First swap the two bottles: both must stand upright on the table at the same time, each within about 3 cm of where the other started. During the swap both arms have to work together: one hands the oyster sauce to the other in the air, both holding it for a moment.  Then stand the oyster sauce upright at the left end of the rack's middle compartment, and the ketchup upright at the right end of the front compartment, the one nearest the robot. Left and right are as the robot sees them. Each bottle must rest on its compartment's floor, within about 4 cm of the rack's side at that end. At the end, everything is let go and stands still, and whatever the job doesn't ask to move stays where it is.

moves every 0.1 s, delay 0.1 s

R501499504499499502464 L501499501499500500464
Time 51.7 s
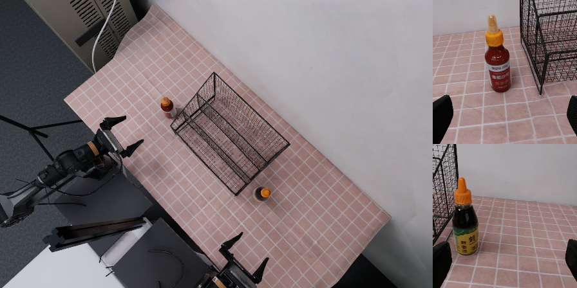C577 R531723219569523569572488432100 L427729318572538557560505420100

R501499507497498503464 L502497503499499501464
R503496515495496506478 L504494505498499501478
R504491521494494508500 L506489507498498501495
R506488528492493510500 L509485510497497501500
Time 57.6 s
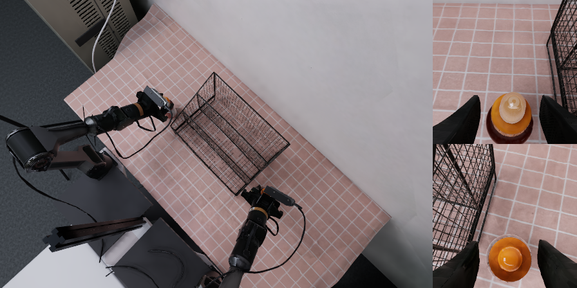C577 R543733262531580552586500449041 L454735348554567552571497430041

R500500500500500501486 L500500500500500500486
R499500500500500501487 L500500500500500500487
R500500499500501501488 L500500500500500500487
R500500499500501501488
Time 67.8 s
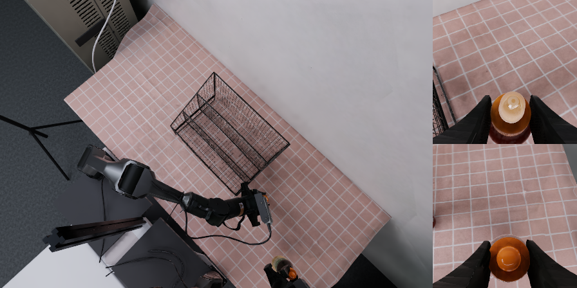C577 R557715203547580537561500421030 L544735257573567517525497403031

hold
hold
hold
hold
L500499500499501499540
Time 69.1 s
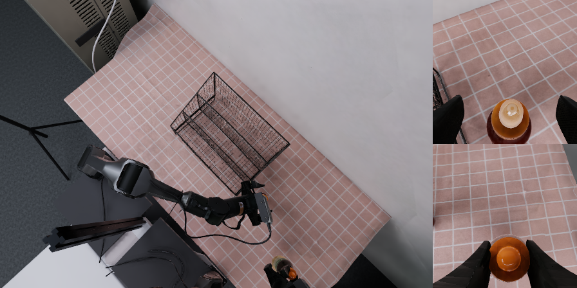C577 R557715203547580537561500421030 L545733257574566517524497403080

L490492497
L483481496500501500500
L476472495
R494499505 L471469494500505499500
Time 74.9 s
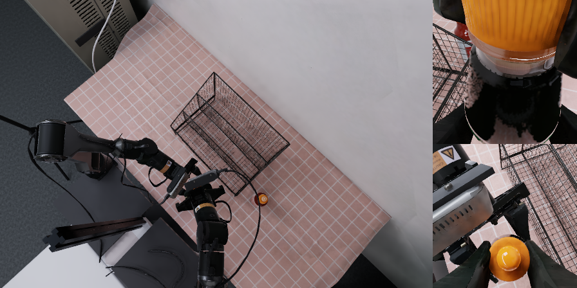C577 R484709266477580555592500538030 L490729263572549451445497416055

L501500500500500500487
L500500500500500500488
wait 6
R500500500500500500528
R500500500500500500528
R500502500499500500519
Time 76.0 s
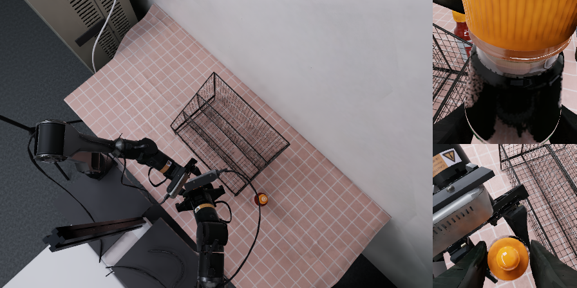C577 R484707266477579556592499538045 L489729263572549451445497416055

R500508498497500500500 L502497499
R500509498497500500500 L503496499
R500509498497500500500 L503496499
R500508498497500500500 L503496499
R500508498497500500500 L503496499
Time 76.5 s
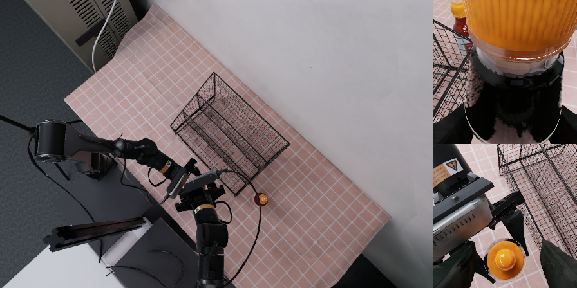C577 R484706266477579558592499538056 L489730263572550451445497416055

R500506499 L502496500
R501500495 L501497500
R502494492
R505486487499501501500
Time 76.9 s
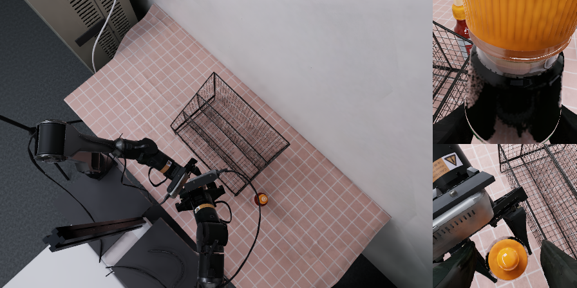C577 R484707266477580556592500538056 L489730263572550452446497416055

R509478483
R513477483502505500500 L495499506499498500490
R514480484503507500500 L489499514500496500490
R516488487503509500500 L479499524500493500490
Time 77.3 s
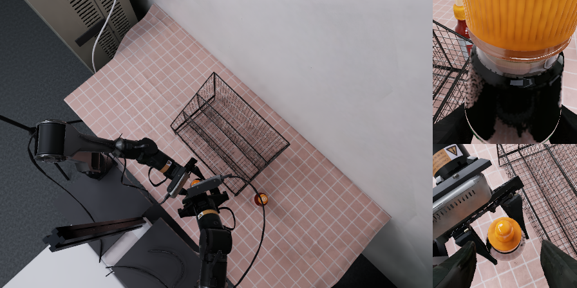C577 R487704261478581555593501536056 L489729264573550452447497416055

R518494489503511500500 L472500530500491500490
R516499491502510501500 L474500527500492500490
R517502492502510501500 L473501527500490500490
R519502495503511500500 L471501528500489500490
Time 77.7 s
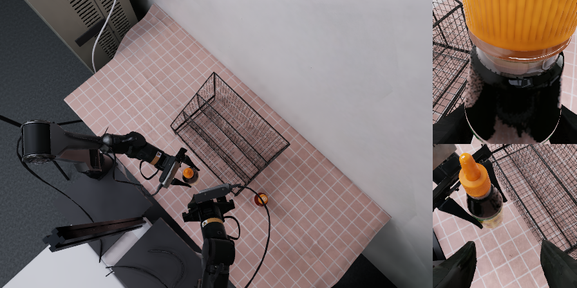C577 R492703258484580557597501526056 L482729274578549461456497410055

R520502495504512500500 L469502530500487500490
R522503495505514500500 L469503532500484500490
R525504494505515499500 L468504532499482500490
R521502495505513499500 L474504527499485501490
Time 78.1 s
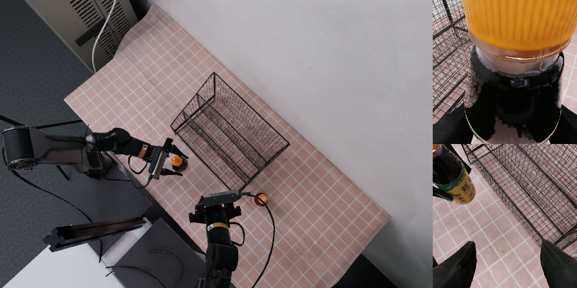C577 R498706256491580560599501513056 L473728284584548473471498404055

R523503495505514499500 L474506530499482502490
R526504494505515499500 L473506533499480502490
R521502495504512500500 L477507525500484503490
R523503494504513499500 L477509525500483503490
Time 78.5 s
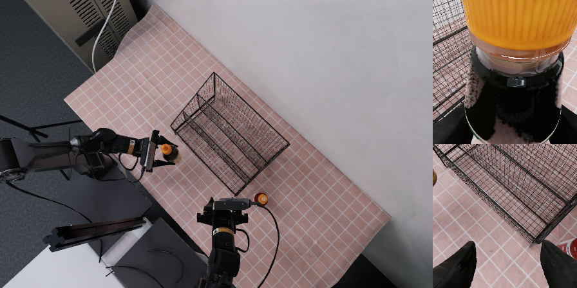C577 R506710254501578562600501498056 L465728294588547490490497401055

R526505494505515499500 L474509528500480503490
R531507492505518499500 L470510534500477502490
R534508491506519499500 L469510537499474502490
R535508491506518498500 L469510538499474502490
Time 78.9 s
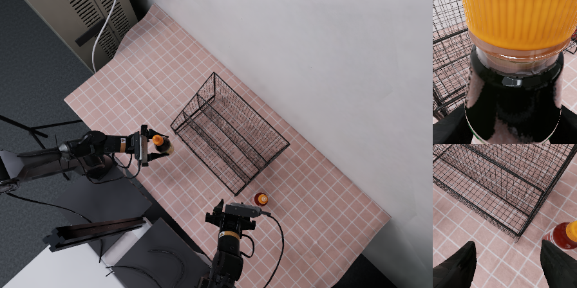C577 R514714251511577562598501481056 L458729303588547508510498401055

R535508491506518498500 L469510540499473502490
R524503495505512498500 L477509529499481502490
R524502495504512498500 L482510530499485502490
R526504494504513497500 L484511534499487502490
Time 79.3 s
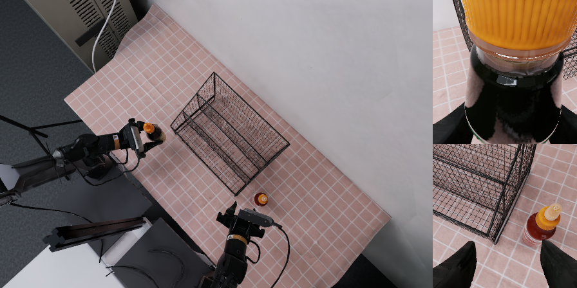C577 R523718249523576562594501465056 L449730315583547530535498406055

R524504494504512497500 L488510530499490501490
R522505495503510498500 L496513529500496502490
R521505496503509499500 L503515531
R520505496503509499500 L507513536500502500490
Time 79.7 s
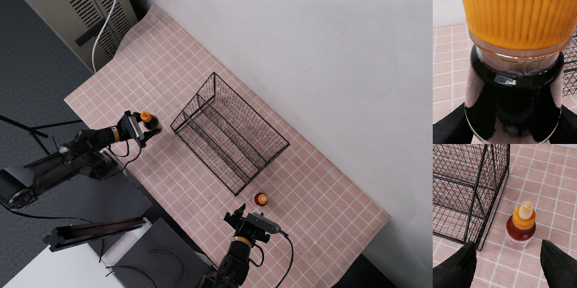C577 R530720246532573560588500453056 L446733325578549539546497411055

R514502498503506499500 L513511538501504499490
R508500499502503499500 L517511537501505499490
R504498500 L520512536501505499490
R502498501 L517518530500506499490
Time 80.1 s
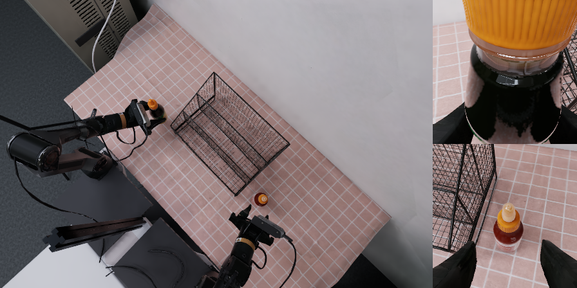C577 R534721245536572560585501448056 L450738338579550536542497409055

R502498501 L513522523500506499490
R502498501 L510522516500505499490
R502499501 L507520508500505499490
L504517503500504498490
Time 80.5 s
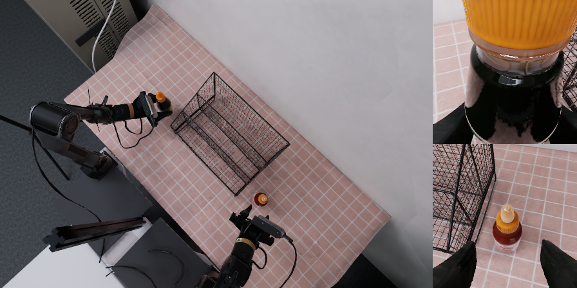C577 R534721245536571560585500448056 L454745346581550531538497407055

L502515500500504498490
L501512498500503498490
L501510498500503499490
L501508497500503499490
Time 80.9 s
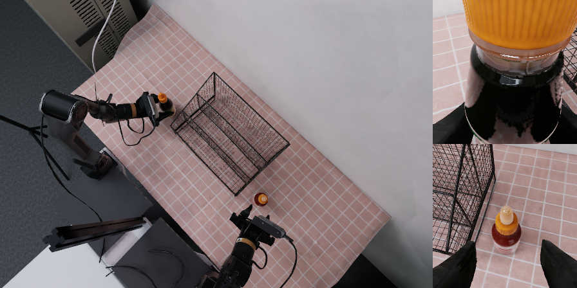C577 R535720245537571560585500448056 L455751347582550529535497406055

L501508497500503499490
L501508497500503499490
L501507496
L501504496
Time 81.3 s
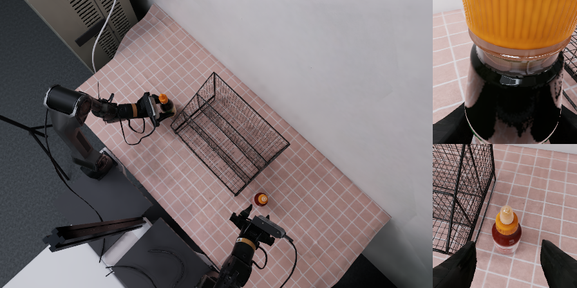C577 R535721245537571560585500448056 L455753348582550527533497406055

L501501496
L500501496
L500501496
L500501496
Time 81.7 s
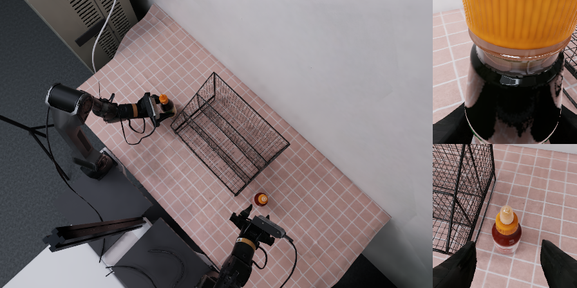C577 R535721245537571560585500448056 L455754348583550527532498405055

L500501496
L500501496
L500501496
L500501496
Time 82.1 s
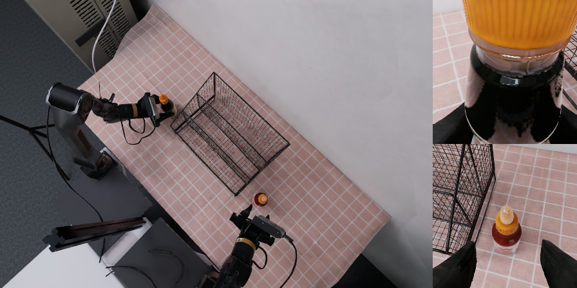C577 R535721245537571560585500448056 L455754348583549527532497405055

L500501497
L500501498
hold
hold
R500499500500500500508 L500500499499501500527
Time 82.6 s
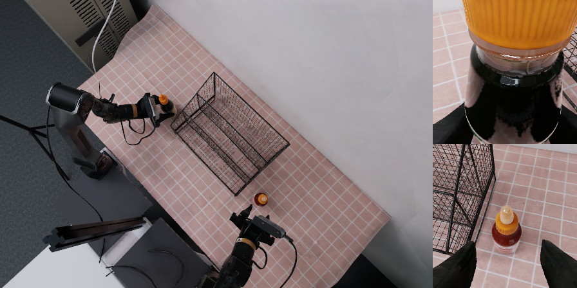C577 R535721245537571560585500448056 L455754347583549527532497405055

R500499500500500500508 L500500499499500500527
R499500500500500500505 L499501499499500500518
L498503500
L498503501
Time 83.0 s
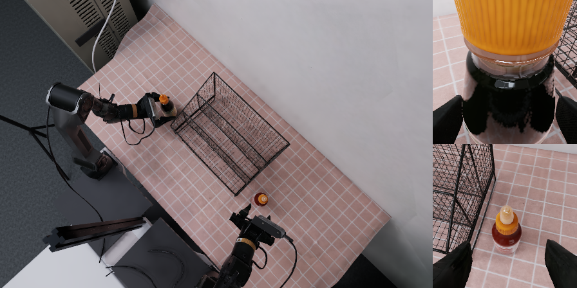C577 R535721245537571560585500448064 L456753347584547526531497405080

L498503500
L499503500
L499503500
L499503500
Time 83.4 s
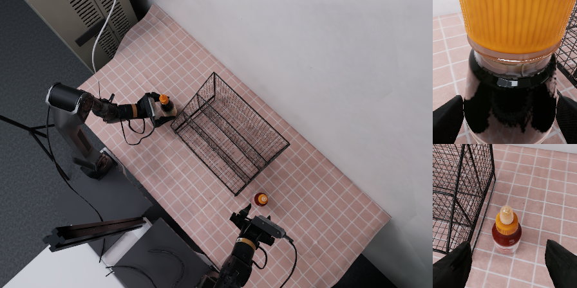C577 R535721245537571560585500448064 L456753347584547526531497405080

R502502502 L496498499500497502500
R502504503 L493494498499495503500
R504507506 L490486498499490503500
R505508508 L488482498498486504500
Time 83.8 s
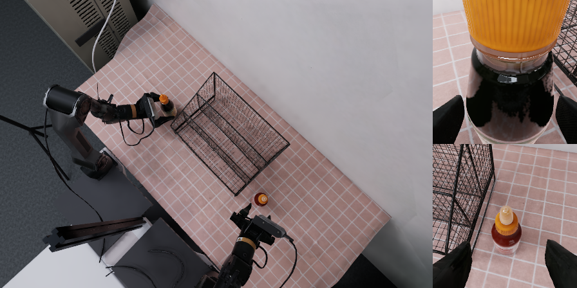C577 R535721246537571560585500447064 L454752347582549528534497406080

R506511510 L489478498497482505500
R507513512 L489477499496479505500
R508515514 L492477500495478506500
R509517516 L494478501493477507500
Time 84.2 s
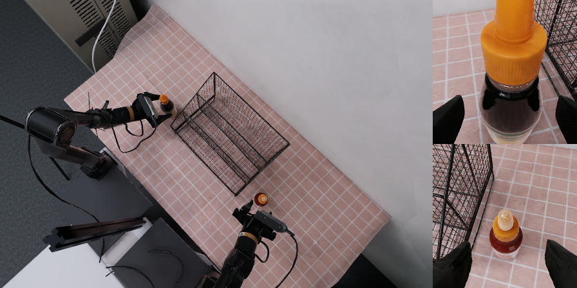C577 R537726249536572559585500447064 L451744346573554541550498414080

R509516516 L499479503492480508500
R508514514 L502480505492483507500
R506511512 L504482504493487506500
R504507508 L503488502495491504500
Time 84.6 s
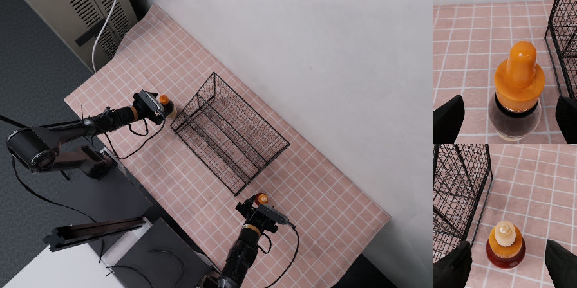C577 R540732253536572559585500447064 L450738347558564551567498426080

R503505506 L504490501496495503500
R502504505 L506491501497498503500
R502504505 L507489501497499502500
R502504505 L507489501496499502500
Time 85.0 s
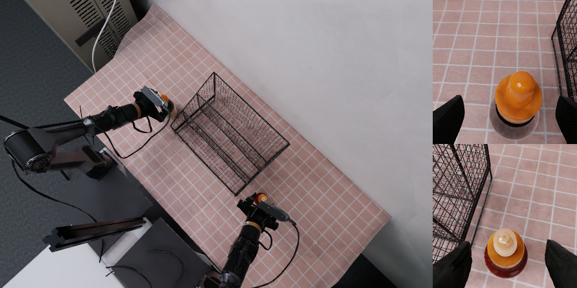C577 R541734255536572559585500447064 L451736348551569551571499430080

R502504505 L507489501496500502500
R502503505 L507490501496501502500
R501501504 L505493500497502501500
R501500503 L504497499
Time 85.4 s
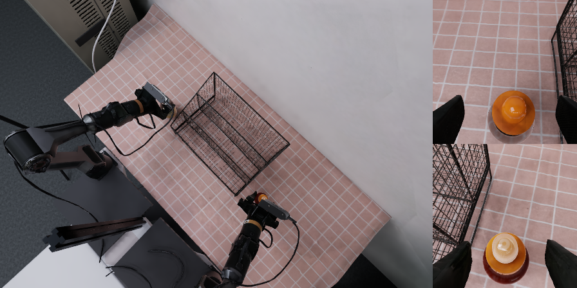C577 R542736256536573559585500447064 L453733348549572549573498431080

R501499503 L502499499
R500498502 L502498500
R500498502 L502498501
R500498502 L501498501
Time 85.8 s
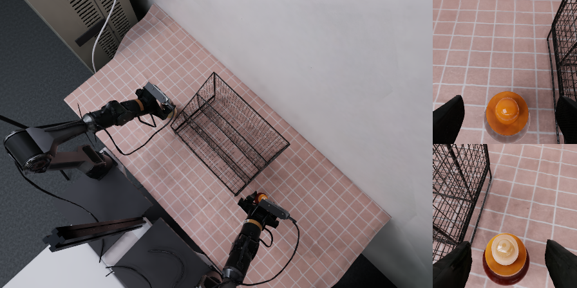C577 R542736256536573559585500447064 L454733348549573547571497430080

R500498502 L501498501
R500498501
R501498501
hold
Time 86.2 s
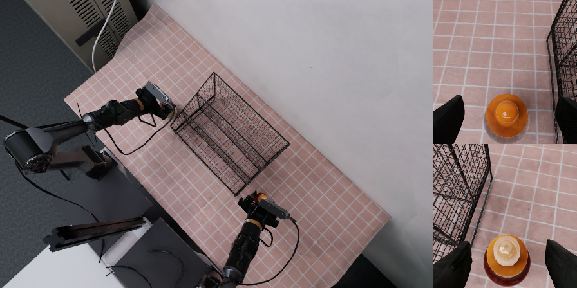C577 R542736257536572559585500448064 L454733348550573547572497430080

hold
hold
R500499501500500500460 L500501500500500500460
R500499501500500500460 L500500500500500500460
R500500500500500500467 L500500500500500500460
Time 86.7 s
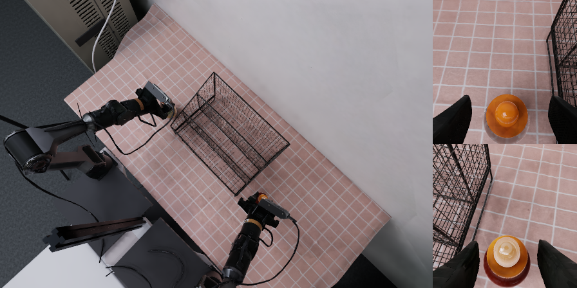C577 R542736257536572559585500448041 L454733348550573547572497430057

R500500500500500500486 L500500500500500500470
R500500500500500500487 L500500500500500500482
R500500500500500500487 L500501500500500500488
L500501500500500500488
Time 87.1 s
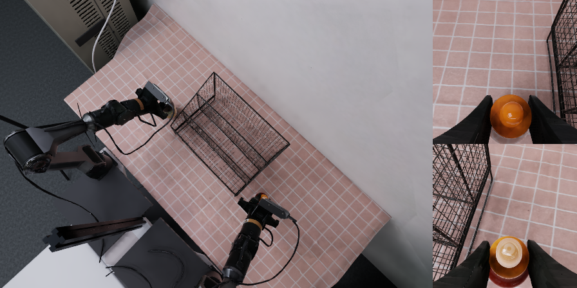C577 R542736257536572559585500448031 L454733348549573547572497430029

L500500500500500500488
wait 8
R500492499 L500493500
R501484499500501500490 L500486500
R501469498 L500473500
R502454499501502499490 L501460501501501499490
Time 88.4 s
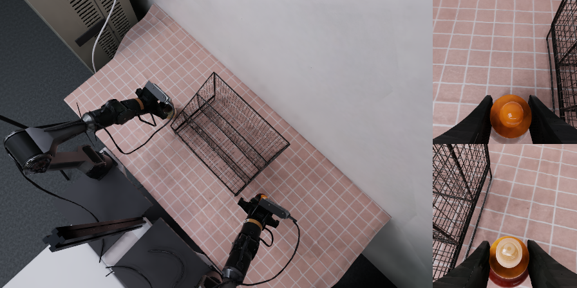C577 R542735256536574557585500447031 L453732347548575546572496430029

R503438501503502499490 L502443503503501497490
R503430500503503499490 L503433505505501496490
R502428499503502499490 L503428504505501496490
R501428497502502499490 L502428503504500497490
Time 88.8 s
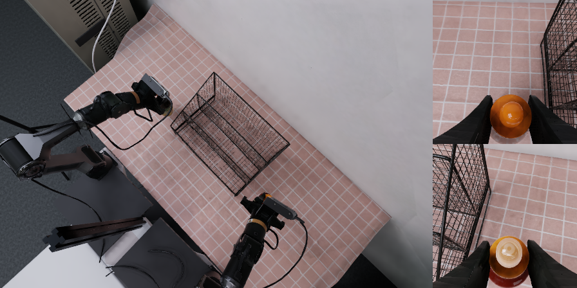C577 R543718256537574556584499445031 L454719347548576544571496430029

R500431497 L504429501504501498490
R498433498 L506429499504501498490
R492447502503498499490 L513436496504503497490
R487460505503495499490 L519444493503505497490
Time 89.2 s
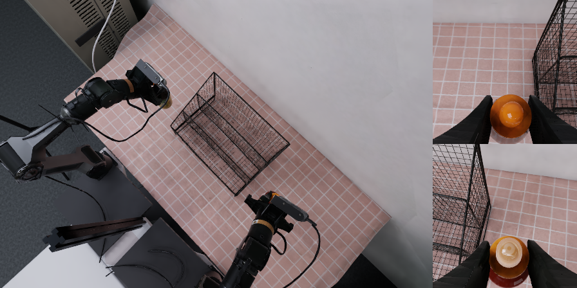C577 R544698256539574555583499444031 L456699348549575544570496428029

R487475506502494500490 L518459493503504498490
R481484511502492500490 L523467491502506498490
R475490516502490500490 L529470488503507498490
R476494516502490499490 L528473490503507497490
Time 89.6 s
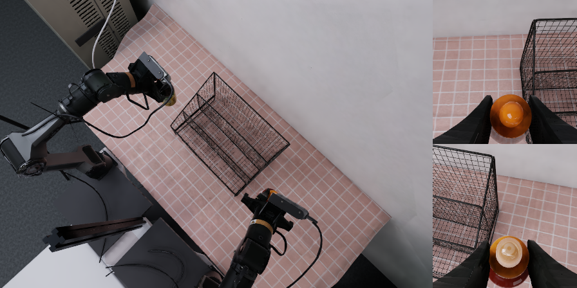C577 R539691259535574558586499449031 L463688345552575541565496424029

R473497519502488499490 L531476488503507496490
R471499521503488500490 L531480489503506496490
R471501522503487500490 L531482488503506497490
R477500519503490499490 L524483491503505497490
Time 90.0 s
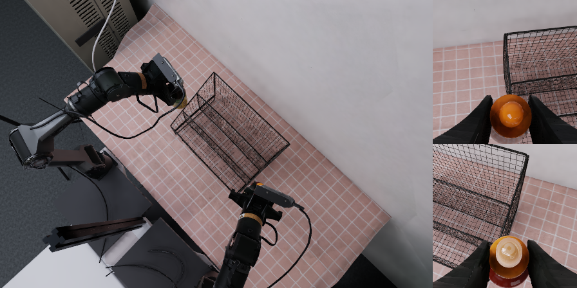C577 R530692264527574562592499460031 L473685340555575536558496419029

R481500516503491499490 L519484493503504496490
R484499514503493499490 L515485495503503496490
R487498512503494499490 L514485495503502496490
R489498511503495500490 L512485496503502496490
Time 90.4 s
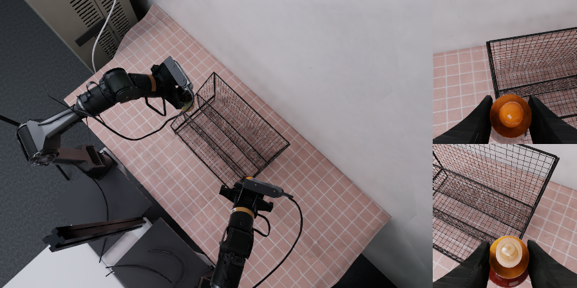C577 R524694268521574564595500469031 L479684338557576532554496416029

R491498509503496500490 L510485497503501496490
R491497509503496500490 L509485498503501496490
R490497509503496500490 L509485498503501496490
R491497509503496500490 L508485498503501496490
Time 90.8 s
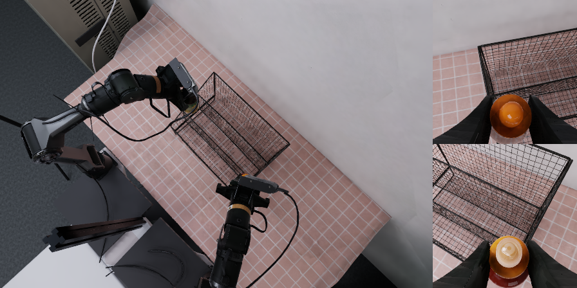C577 R521695270519574565596499472031 L482684337557576531552496415029

R492496508503496499490 L507484498503501496490
R495495506503497499490 L504484499503501496490
R497495505504498500490 L503485500504500496490
R498495504504499500490 L502485500504500496490
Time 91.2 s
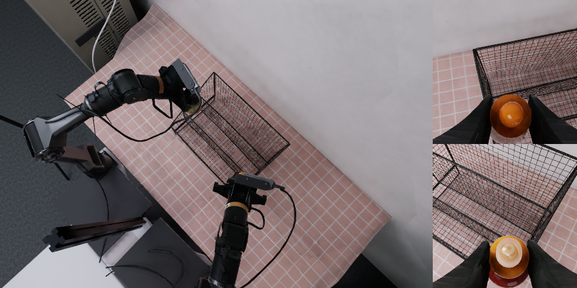C577 R519695271517574565597499475031 L484684336558576530551496414029

R499495503503499500490 L501485500503500496490
R499494503503499500490 L501486501503500495490
R499495502 L501486501503500495490
R499495502 L501486501503499496490
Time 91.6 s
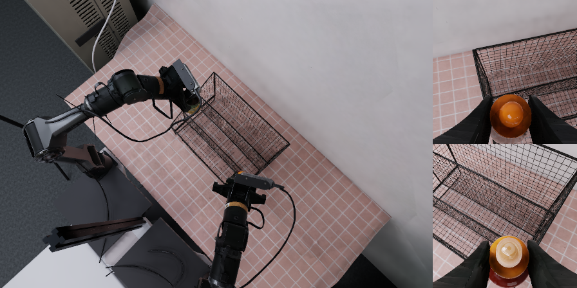C577 R519695272516573566597500476031 L484684336558576531551496414029

R500496501 L501487501503500496490
R500497500 L501490501502500496490
R500498500 L501494500
R500498500 L500498500
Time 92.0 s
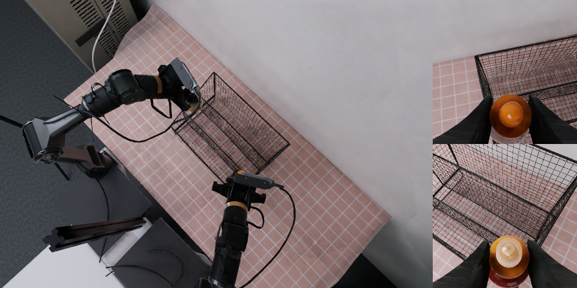C577 R519695272516573567597500477031 L484681336560573533551497414029

R500498500
L500502500
L500502500
L500502500
L500502500
L500502500
hold
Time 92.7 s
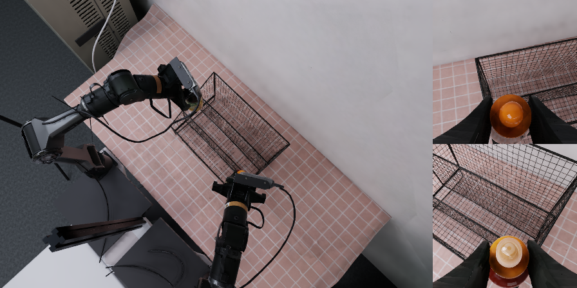C577 R519695272516573567597500477031 L485680336561572533551497414029

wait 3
R501503500 L501505500
R501506501 L502510501
R501513501 L502519501
R501521500 L501524501
